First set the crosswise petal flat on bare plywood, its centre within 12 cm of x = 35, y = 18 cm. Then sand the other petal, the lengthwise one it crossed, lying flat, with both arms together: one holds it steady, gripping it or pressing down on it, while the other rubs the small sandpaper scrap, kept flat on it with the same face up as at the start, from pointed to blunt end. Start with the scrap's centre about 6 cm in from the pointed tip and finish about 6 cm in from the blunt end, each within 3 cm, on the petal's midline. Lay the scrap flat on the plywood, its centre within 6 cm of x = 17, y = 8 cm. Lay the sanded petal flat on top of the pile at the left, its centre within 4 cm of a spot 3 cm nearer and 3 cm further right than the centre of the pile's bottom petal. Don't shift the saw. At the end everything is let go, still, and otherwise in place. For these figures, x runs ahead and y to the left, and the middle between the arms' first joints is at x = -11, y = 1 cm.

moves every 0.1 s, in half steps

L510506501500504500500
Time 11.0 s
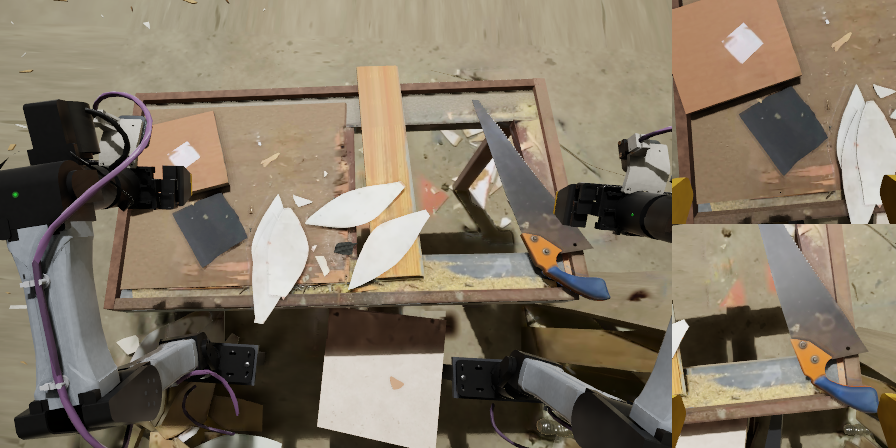C572 R604652308502588547600502492093 L426655319505589545600497495093

L520514504498510500500
L545530508496520502500
L563542510496528504500
L555536511498526504500
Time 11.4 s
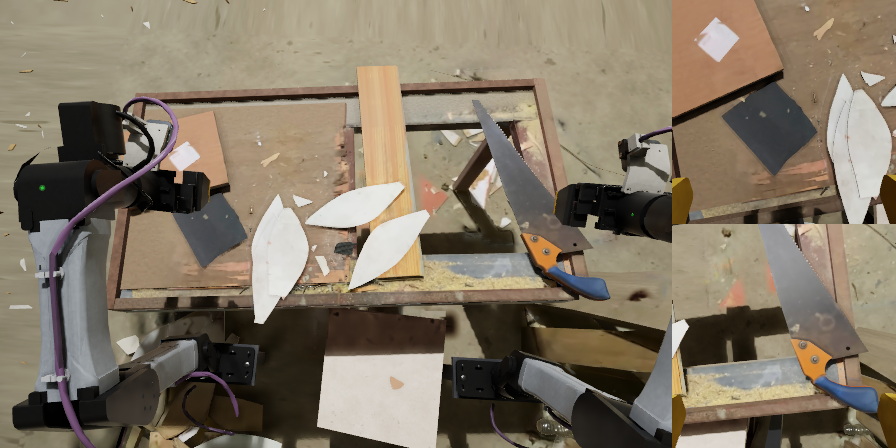C572 R604652308502588547600502492093 L434660319509591540599496485093

L554534513502526504500
L556532517505528506500
L562536516503530506500
L566536516503534506500
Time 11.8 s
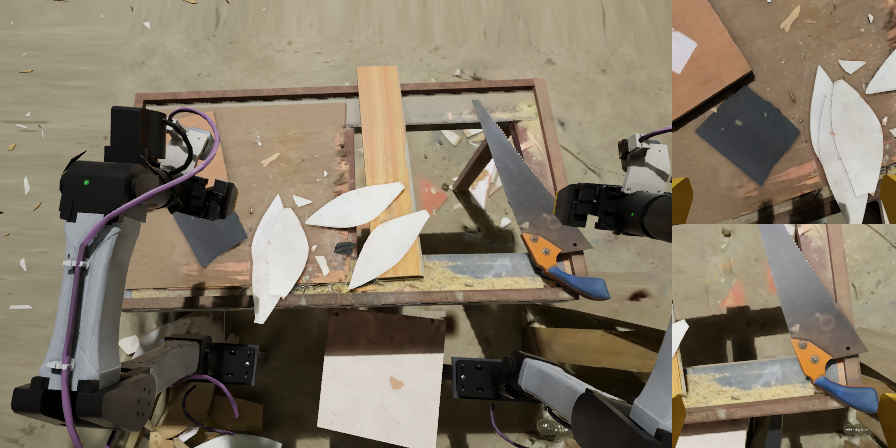C572 R604652308502588547600502492093 L444667320514592537595497470093

L564540520503534506500
L562544520500532504500
L564548520498532504500
L566548520498534504500
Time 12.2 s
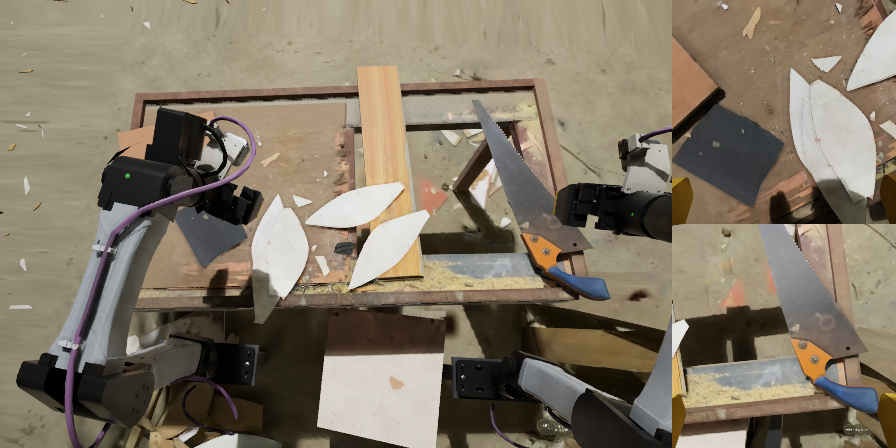C572 R604652308502588547600502492093 L455673322518593533589498455093

L564544520498532504500
L568548517498534504500
L570550517498536504500
L568548515498534504500
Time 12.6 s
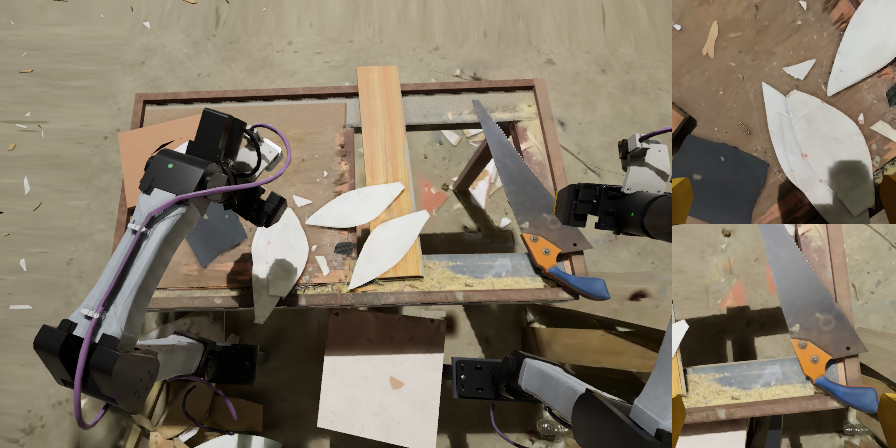C572 R604652308502588547600502492093 L465681324521594527580499440093

L570548515498536504500
L574550515498536502500
L569546511498536502500
L574548513496536500500
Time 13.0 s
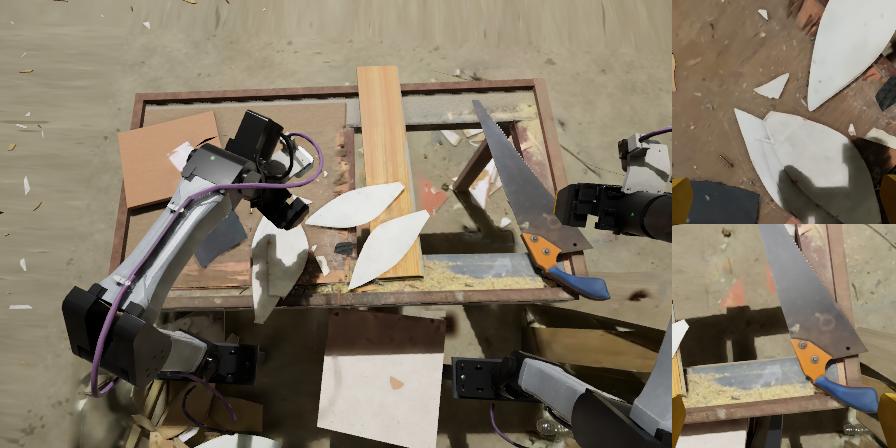C572 R604652308502588547600502492093 L475688325522595522571500429093

L576546513496538500500
L576540513496536498500
L582532516498538496500
L586526520499540494500
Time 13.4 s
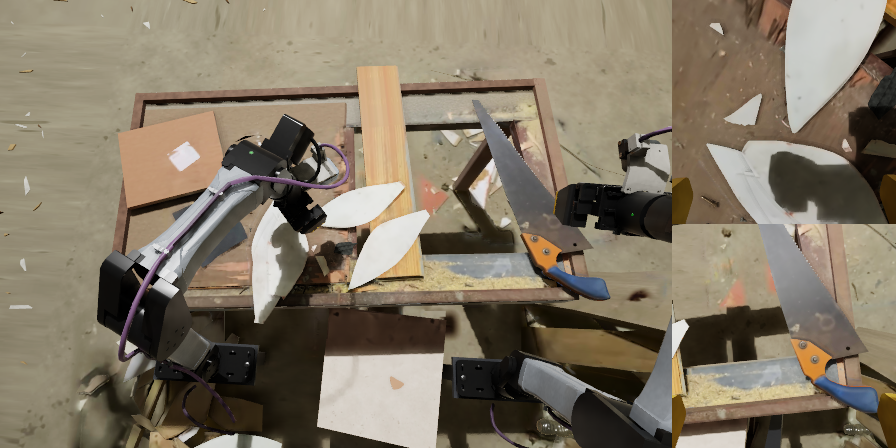C572 R604652308502588547600502492093 L484698326521597514558499419093

L584526518499538494500
L578526512497536494500
L565520508497530494500
L557514506497526492500
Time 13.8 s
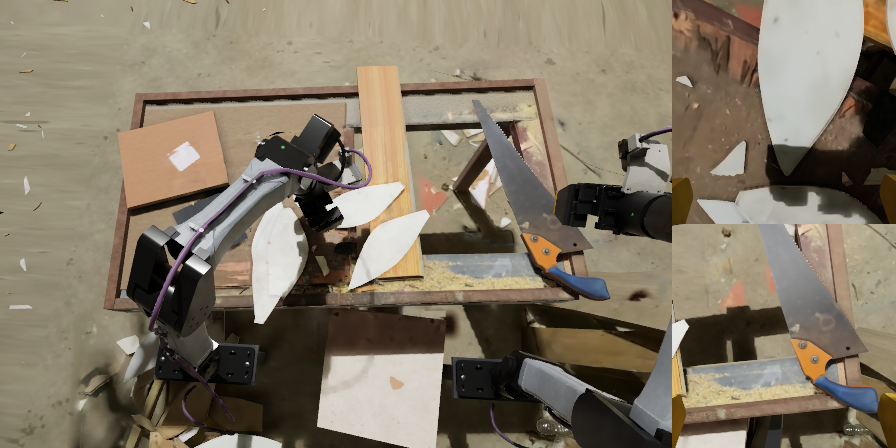C572 R604652308502588547600502492093 L495704329522597509543499410093

L549510505497522492500
L543508504497520492500
L538506502497518494500
L536504500497516494500
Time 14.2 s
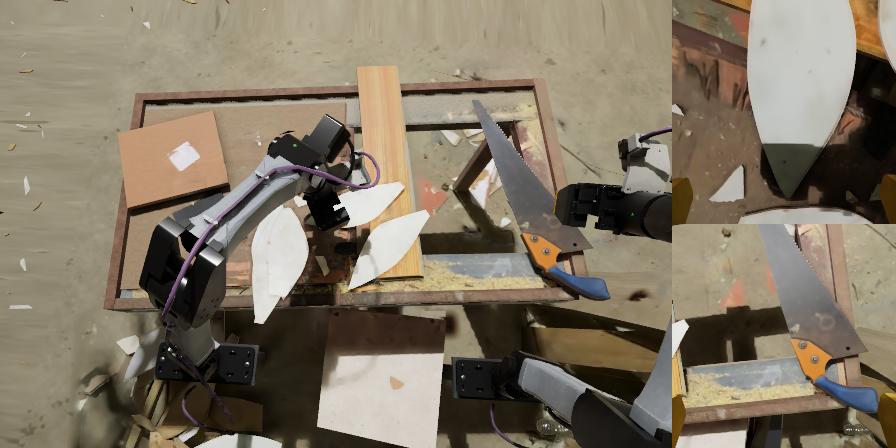C572 R604652308502588547600502492093 L499706330523597508537499407093

L534502499495514494500
L534504499495514494500
L532504499495514494500
L528504495493512495500
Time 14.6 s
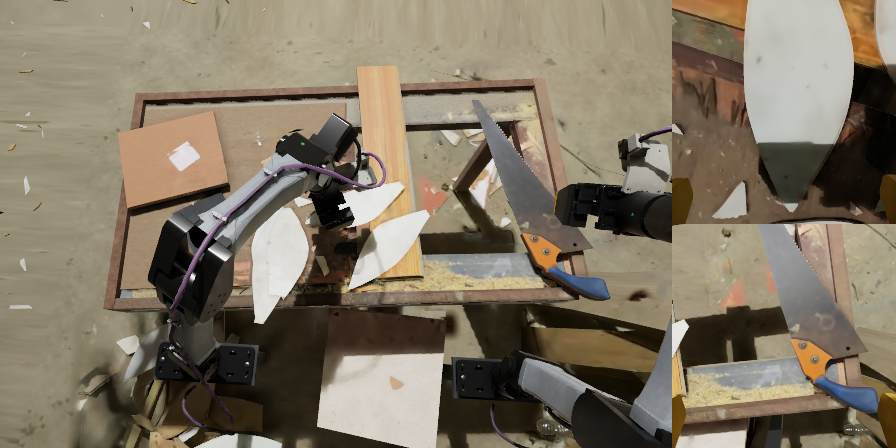C572 R604652308502588547600502492093 L502708331523597507533499406093

L522502494493510495500
L517498492493508495500
L515496490493506495500
L515496490493506495500
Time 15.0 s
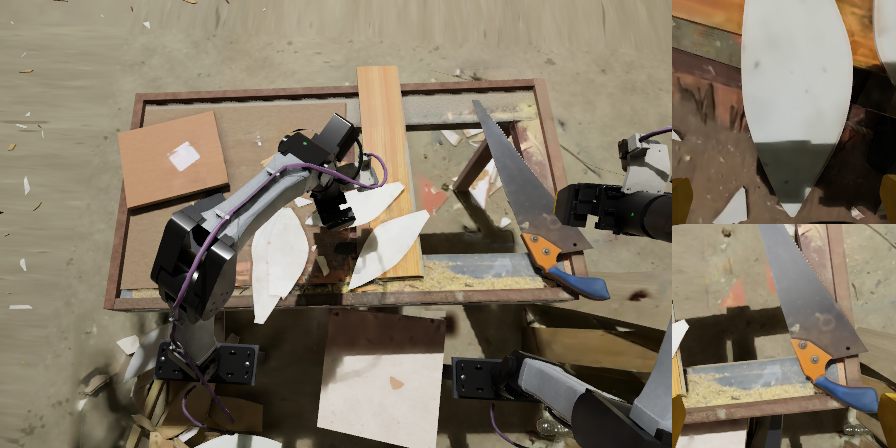C572 R604652308502588547600502492093 L502708331523597507532499405093

L515496490493506495500
L511498491496506496500
L507502491496504498500
L501502492
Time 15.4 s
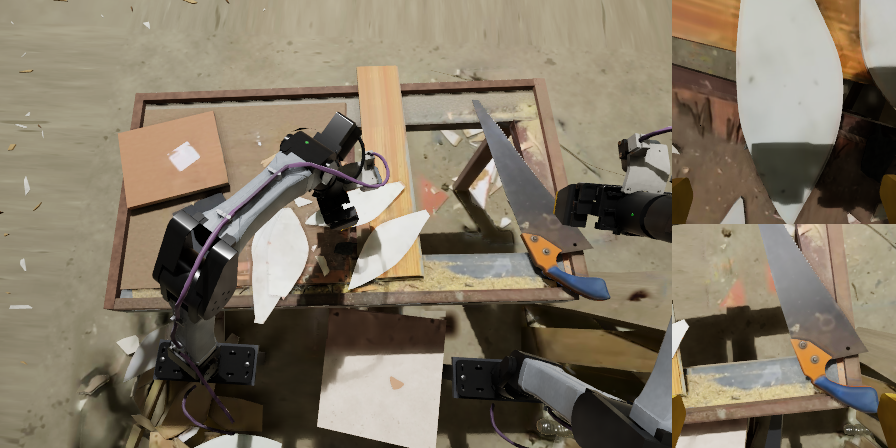C572 R604652308502588547600502492093 L505707331526596506530497405093

L499502494
L496500496
L496500496
L496500498
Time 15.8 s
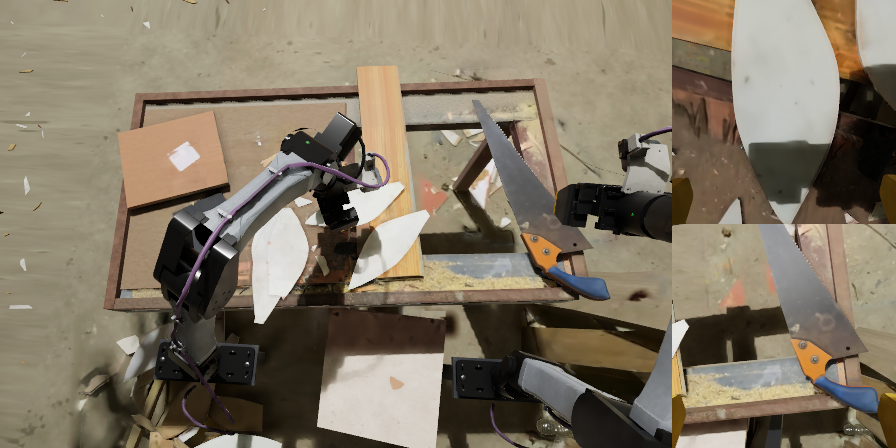C572 R604652308502588547600502492093 L505707330526596504529496404093

hold
hold
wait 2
L502510502
L504520502
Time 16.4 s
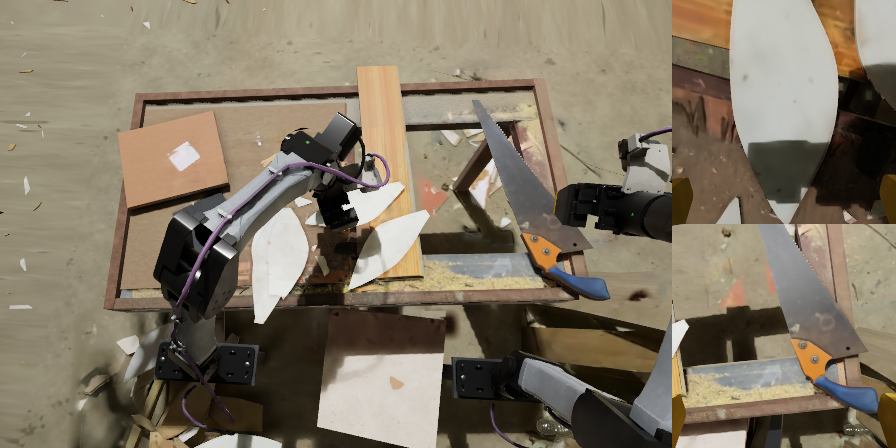C572 R604652308502588547600502492093 L505708330526597504529496404093

L510544501
L512558501
L512568501
L510556501
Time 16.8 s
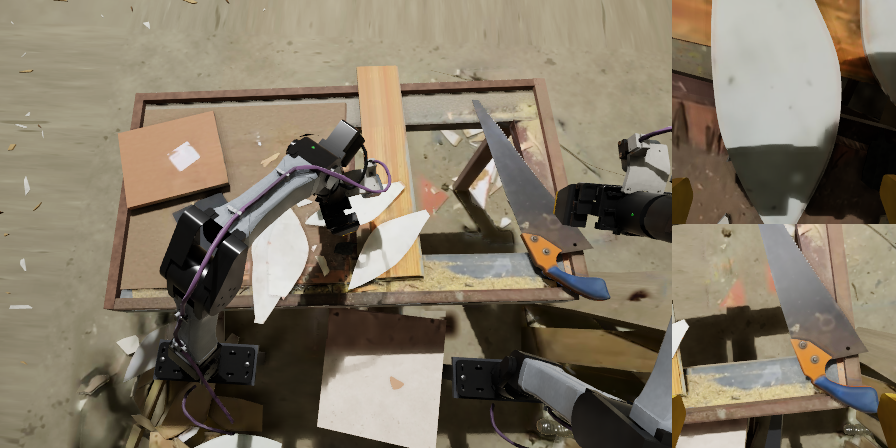C572 R604652308502588547600502492093 L505714329525597502528495404093

L507546505
L505538506506498497500
L504540504
L502540504
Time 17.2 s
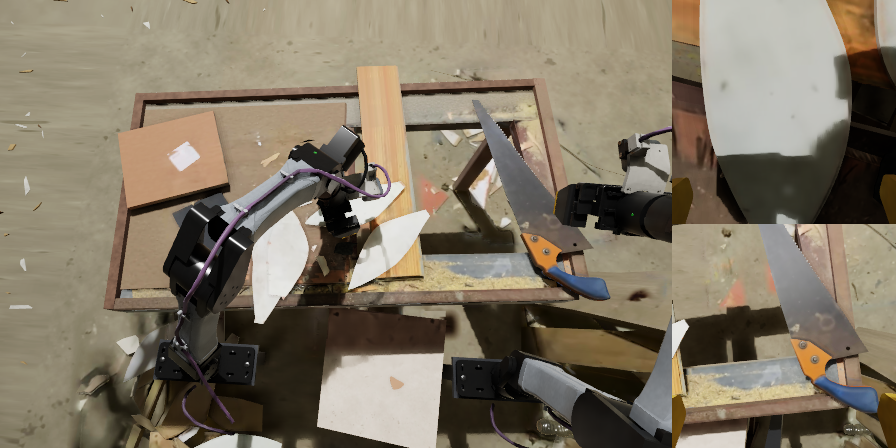C572 R604652308502588547600502492093 L506718329525597502528495404093

L502532504
L502532502
L500532502
L500534500
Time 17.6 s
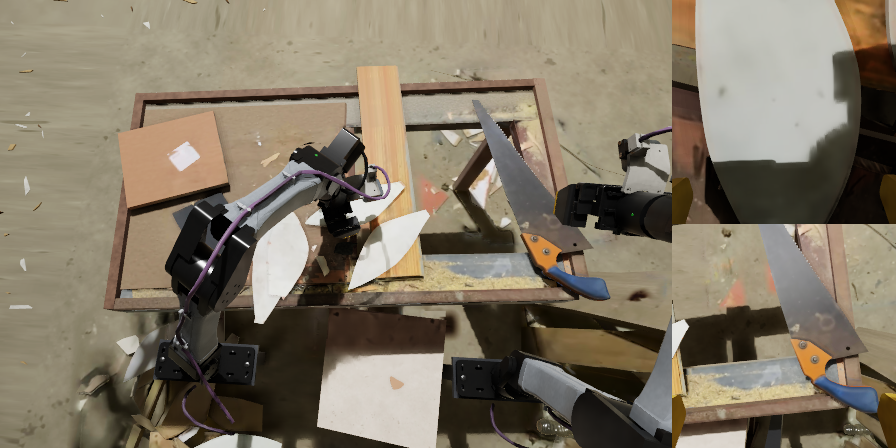C572 R604652308502588547600502492093 L506720330526597503528496404093

L498536500
L498530500
L498524500
L498520500
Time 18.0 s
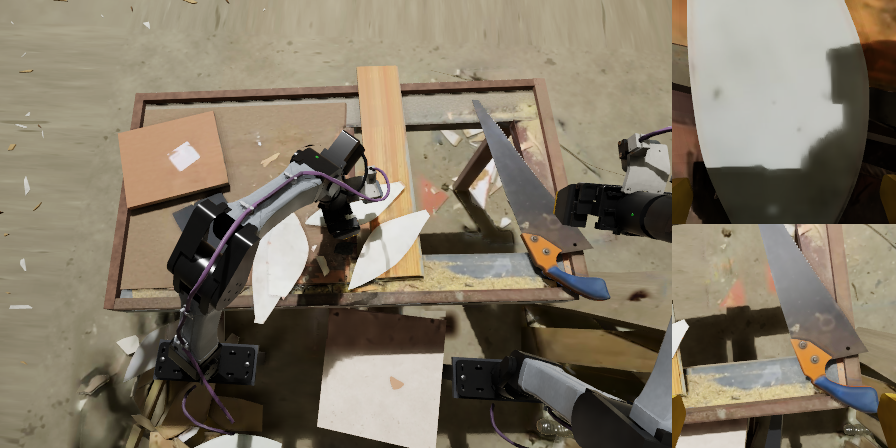C572 R604652308502588547600502492093 L506722330526597503528496404093

L498518498
L498514498
L500508502
L500502504
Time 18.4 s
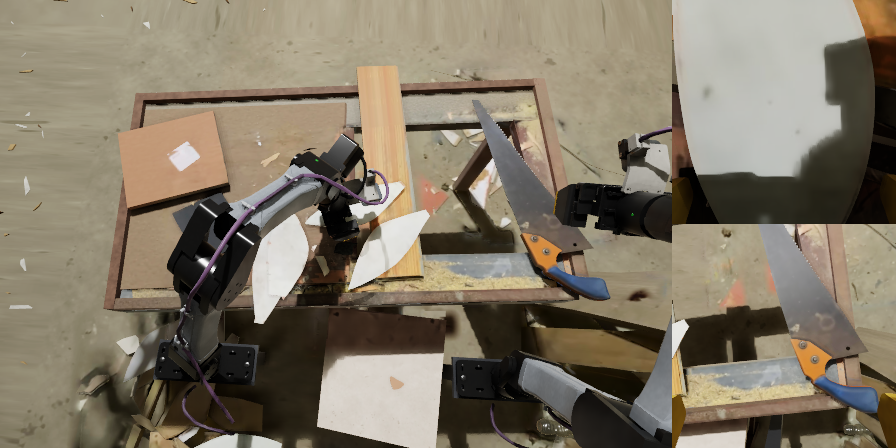C572 R604652308502588547600502492093 L506724329526596504528496404093

L500502502
hold
L496502498
L496502498
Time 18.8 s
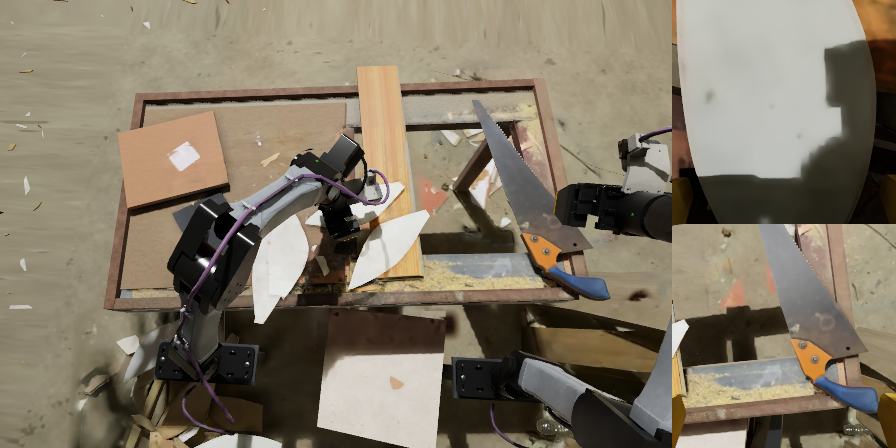C572 R604652308502588547600502492093 L507724330526596504528496404093

L496502500
hold
hold
hold
